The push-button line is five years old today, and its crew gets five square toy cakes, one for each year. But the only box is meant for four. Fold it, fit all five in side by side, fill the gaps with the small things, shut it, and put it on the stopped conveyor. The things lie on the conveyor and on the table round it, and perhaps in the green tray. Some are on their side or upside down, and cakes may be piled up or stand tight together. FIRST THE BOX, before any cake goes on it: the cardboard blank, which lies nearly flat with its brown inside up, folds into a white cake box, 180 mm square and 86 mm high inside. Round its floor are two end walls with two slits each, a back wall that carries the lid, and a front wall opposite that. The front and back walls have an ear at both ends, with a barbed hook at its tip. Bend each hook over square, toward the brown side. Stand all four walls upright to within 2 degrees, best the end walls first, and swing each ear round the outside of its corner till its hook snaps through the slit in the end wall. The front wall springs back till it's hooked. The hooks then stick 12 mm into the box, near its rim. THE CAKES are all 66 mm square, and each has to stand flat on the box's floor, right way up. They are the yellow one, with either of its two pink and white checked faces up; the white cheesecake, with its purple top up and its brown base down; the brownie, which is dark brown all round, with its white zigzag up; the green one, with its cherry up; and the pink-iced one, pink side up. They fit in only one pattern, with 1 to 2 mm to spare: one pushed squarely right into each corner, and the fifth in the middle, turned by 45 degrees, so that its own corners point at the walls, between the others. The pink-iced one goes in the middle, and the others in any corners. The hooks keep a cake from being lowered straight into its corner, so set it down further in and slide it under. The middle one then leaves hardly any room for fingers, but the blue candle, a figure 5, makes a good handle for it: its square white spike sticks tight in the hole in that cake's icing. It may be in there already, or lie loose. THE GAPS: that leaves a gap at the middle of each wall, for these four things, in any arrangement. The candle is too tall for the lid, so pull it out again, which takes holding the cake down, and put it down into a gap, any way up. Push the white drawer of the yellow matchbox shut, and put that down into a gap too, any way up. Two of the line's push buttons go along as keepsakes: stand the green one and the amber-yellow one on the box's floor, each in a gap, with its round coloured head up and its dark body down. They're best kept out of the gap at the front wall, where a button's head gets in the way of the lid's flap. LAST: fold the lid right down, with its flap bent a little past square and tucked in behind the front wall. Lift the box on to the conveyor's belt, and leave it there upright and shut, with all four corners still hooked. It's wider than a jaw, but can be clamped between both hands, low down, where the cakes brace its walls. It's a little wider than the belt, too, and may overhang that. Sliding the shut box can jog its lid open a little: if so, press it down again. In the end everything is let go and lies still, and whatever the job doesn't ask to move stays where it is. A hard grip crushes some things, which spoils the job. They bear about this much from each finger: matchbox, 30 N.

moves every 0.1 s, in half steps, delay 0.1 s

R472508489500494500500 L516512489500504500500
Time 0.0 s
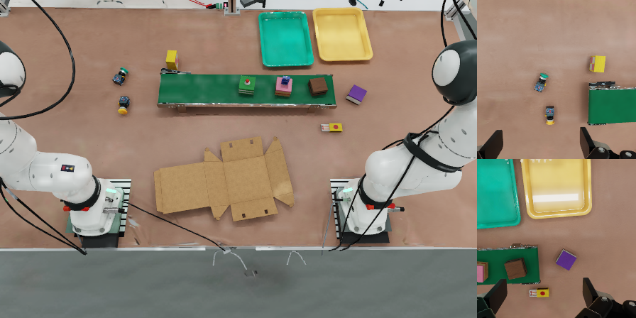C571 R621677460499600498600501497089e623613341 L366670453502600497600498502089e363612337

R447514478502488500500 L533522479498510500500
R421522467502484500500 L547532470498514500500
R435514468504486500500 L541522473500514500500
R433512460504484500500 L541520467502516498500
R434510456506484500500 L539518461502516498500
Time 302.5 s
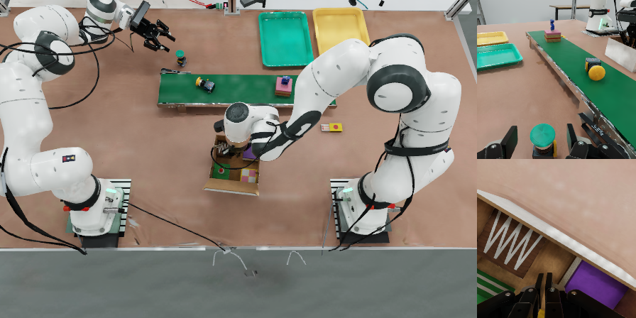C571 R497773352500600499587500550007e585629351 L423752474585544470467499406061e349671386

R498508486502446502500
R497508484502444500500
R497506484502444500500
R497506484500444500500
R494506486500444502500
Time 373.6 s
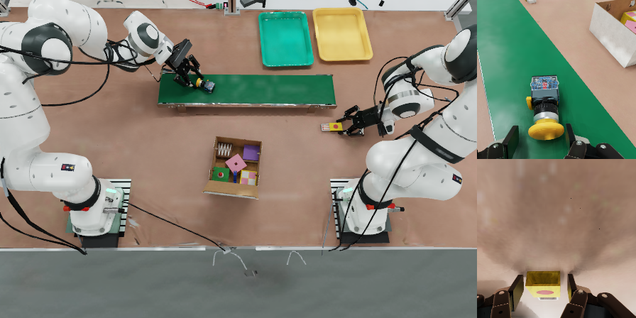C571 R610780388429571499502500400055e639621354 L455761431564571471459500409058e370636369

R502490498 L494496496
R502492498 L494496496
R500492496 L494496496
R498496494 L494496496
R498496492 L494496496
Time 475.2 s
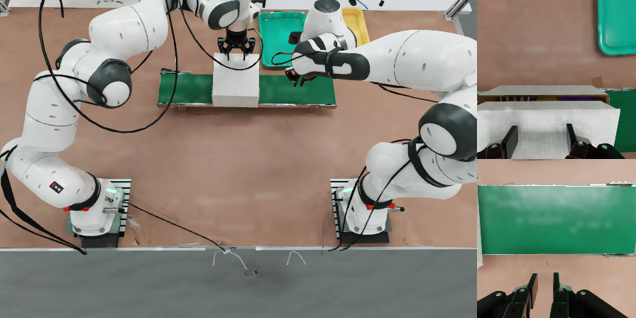C571 R555729411500600500600500502022e607609317 L495731440500600499600500501060e407649362

L496496496
L496496496
L498502498
L498508500500500500500
L500516502
L500522504
L502526506500502500500
L504532510
L508534512
L510538514
L510538514
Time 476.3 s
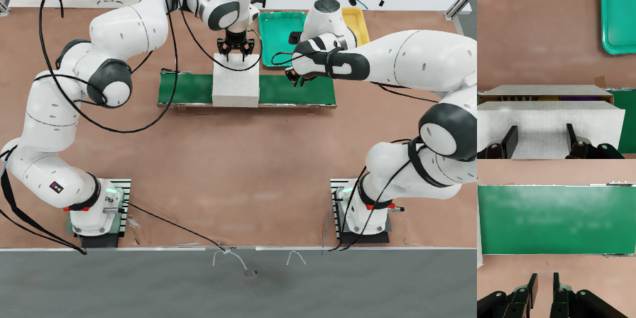C571 R555729411500600500600500502022e607609317 L494733440499600499600501501060e407649362

L512538514
L512538514
L512536514
L512536514
L512536514
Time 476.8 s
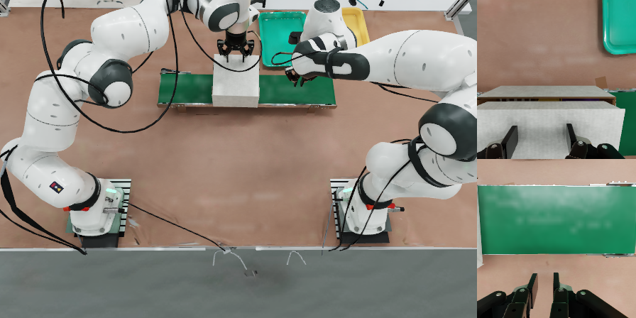C571 R555729411500600500600500502022e607609317 L494734440499600499600501501060e407650362

L512536514
L512536514
L512536514
L512534514
L512534514
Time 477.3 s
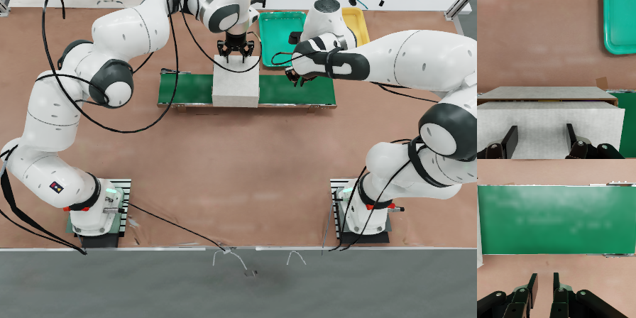C571 R555729411500600500600500502022e607609317 L494736440499600498600501501060e407650362

L512536514
L512536514
L512536514
L512534514
L512532514
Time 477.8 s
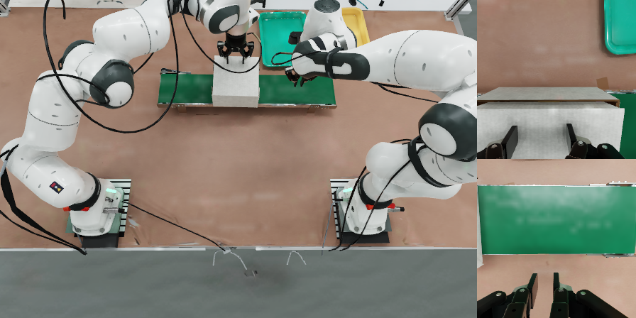C571 R555729411500600500600500502022e607609317 L494737440499600498600501501060e407651363

L512530514
L512528514
L512526514
L512516512
L510506508
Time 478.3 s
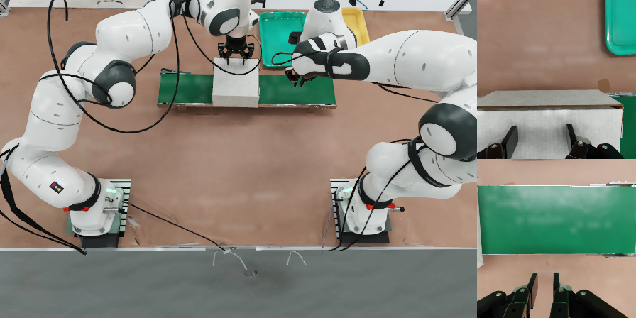C571 R555729411500600500600500502022e607609317 L495740442499600499600501500060e408653363

L506504504
L504504500
L502504498
L500504498
L500504498
L500504498
L500504498
L500504498
L500504498
L500504498
L500504498
R470502495500500500510 L500492498
R442504488500500500510 L500482498
